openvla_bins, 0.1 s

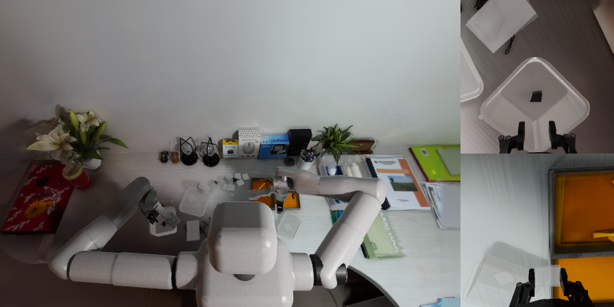R 239 264 1242, 8 56 82, 6 -83 56, 34. L -336 296 1184, 1 58 82, -55 68 -48, 34. Camera 1234, 0 -57 -82

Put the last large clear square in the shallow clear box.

137 139 119 128 126 131 81 128 128 128 128 128 128 123
